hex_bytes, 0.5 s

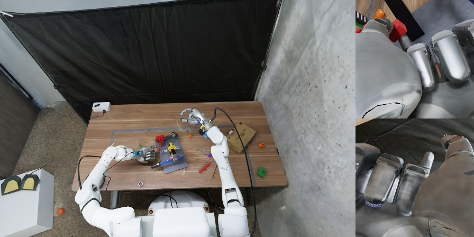R 6 1033 714, -89 43 11, -16 -9 -98, 22, tips -40 -148 231, -38 -177 232, -13 -144 130, 6 -146 130, 25 -150 123. L -150 1279 619, 96 -1 29, 6 99 -16, 13, tips -33 151 233, -34 172 232, -12 143 138, 9 144 134, 28 149 125. Camera 1391, -1 83 56, 100 2 0

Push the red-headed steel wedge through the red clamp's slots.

800800800800800800BCE800800800800800800800800800800800800800800800804869867800800800FFF800800800800800800800800800800800800800800800
